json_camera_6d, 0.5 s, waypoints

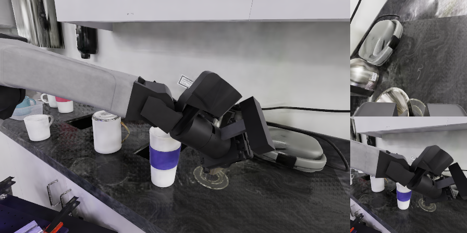R 117 113 409, 72 44 54, -4 80 -60, 7. Camera 348, 8 -94 -34
{"arm": {"position": [0.117, 0.113, 0.409], "rotation": [0.695, -0.410, -0.590, -0.037, 0.800, -0.599], "gripper": 0.007}}

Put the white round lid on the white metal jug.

{"arm": {"position": [0.108, -0.036, 0.366], "rotation": [0.586, -0.505, -0.633, 0.083, 0.815, -0.573], "gripper": 0.000}}
